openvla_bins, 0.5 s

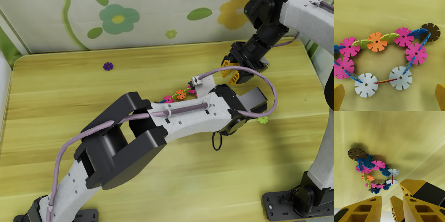R 175 -95 754, -47 60 65, 49 79 -37, 21. L 86 -13 762, -25 -22 95, 95 -27 18, 93. Camera 736, 4 -44 -90

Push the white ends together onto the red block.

128 128 128 128 128 128 57 131 131 131 130 122 113 254
